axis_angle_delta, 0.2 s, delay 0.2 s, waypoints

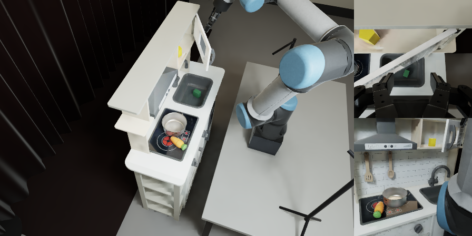R 409 -181 382, 37 0 -93, 1 -100 0, 56. Camera 180 884 1077, 20 -58 -79, -94 -34 1

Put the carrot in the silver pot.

position: 1.7 2.3 0.1; rotation: -0.33 -0.89 0.30 0.6; gripper: 5.6
